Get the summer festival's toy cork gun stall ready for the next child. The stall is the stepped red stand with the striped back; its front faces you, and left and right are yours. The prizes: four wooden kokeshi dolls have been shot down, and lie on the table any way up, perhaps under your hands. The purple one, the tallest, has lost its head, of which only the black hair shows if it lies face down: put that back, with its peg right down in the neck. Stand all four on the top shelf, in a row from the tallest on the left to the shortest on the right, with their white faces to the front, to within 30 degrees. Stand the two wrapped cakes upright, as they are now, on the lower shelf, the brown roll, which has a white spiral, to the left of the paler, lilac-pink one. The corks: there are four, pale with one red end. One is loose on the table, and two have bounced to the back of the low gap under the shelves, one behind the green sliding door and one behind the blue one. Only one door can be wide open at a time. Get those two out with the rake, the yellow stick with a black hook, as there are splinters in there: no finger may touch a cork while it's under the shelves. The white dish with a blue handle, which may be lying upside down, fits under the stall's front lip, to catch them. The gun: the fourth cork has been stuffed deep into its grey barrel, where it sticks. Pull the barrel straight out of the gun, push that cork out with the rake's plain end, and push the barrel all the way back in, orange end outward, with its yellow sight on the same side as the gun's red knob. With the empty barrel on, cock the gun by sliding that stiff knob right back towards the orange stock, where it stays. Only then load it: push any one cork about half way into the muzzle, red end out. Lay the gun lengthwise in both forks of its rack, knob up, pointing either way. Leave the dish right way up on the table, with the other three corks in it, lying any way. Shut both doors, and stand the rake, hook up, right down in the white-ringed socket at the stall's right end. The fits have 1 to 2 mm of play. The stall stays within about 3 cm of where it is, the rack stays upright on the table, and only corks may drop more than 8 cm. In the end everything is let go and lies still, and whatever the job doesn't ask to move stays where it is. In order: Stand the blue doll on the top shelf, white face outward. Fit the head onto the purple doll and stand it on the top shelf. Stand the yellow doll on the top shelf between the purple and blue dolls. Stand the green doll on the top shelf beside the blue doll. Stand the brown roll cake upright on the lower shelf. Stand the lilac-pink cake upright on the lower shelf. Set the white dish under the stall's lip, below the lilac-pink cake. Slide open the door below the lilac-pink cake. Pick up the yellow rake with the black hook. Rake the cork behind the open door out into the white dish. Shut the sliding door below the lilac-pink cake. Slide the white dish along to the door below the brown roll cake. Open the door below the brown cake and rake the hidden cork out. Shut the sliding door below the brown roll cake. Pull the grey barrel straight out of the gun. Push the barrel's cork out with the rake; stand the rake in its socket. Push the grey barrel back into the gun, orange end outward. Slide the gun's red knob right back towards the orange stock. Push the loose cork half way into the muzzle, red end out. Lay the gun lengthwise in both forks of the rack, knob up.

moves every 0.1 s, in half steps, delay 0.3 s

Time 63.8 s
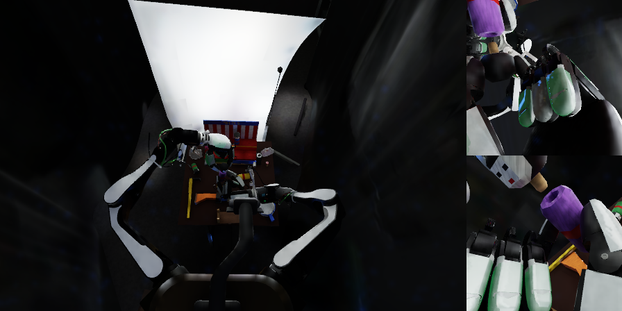C558 R490740377441540570579510561028 L492723378535557425587510549035

R502520500498500492490 L498518502
R502520498498500492490 L496518500
R502520498498502494490 L496512500
R502520500498502494490 L496512502
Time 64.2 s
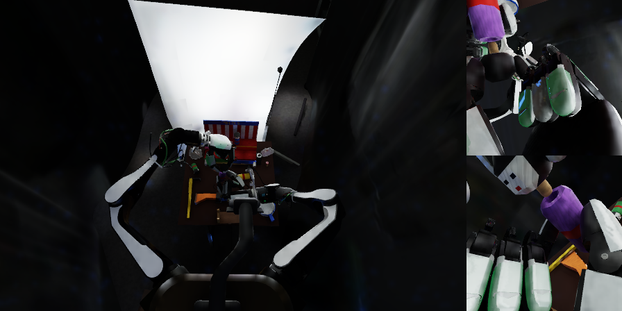C558 R490740377441540570579510561028 L492724378534558426587511548035

R502520500496500494490 L496514502
R500518500496500494490 L496516500
R500514498 L496514500
R500512498 L496514500
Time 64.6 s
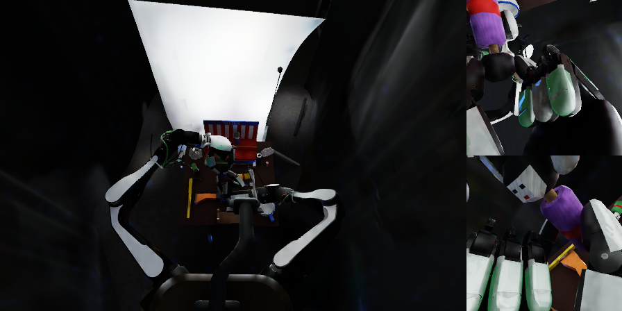C558 R490740377441540570579510561028 L492726378533558425587511547035

R500512498 L496512500
R500516498498500494490 L496506500
R502516500498500494490
R502516500498500494490
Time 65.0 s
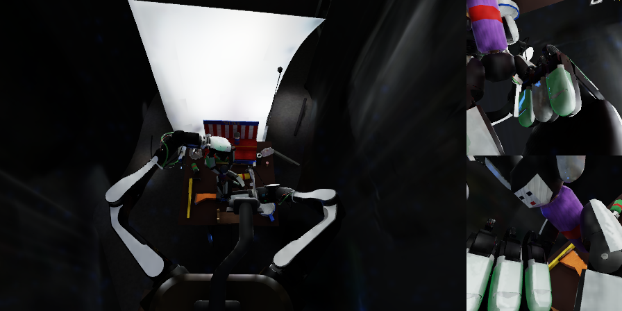C558 R490741378441541570579510561028 L491728378534557425587511548035

R500516498498500494490
R500516498498500494490
R500518500498502494490
R500516500498502494490
R500516498498500494490
R502516498498500494490
R500516498
R500516498
